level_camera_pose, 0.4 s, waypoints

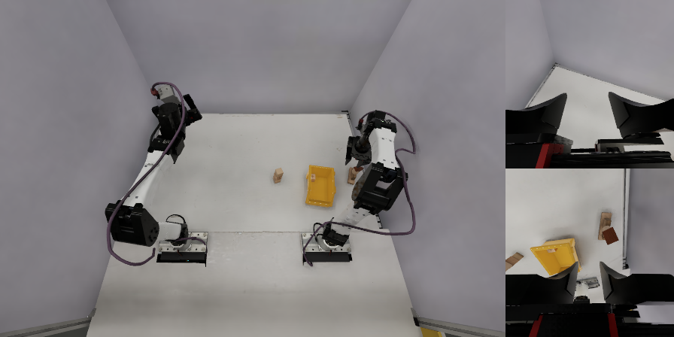R 445 806 479, 8 98 20, 97 -3 -26, 47. L -274 626 610, -18 19 96, 94 -24 23, 92. Camera 967, 0 87 49, 100 0 0
R611702370508598520597497474047 L432657402482519596594476523092

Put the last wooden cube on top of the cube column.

R597705368508598519569508428048 L431656402482519596594476523092
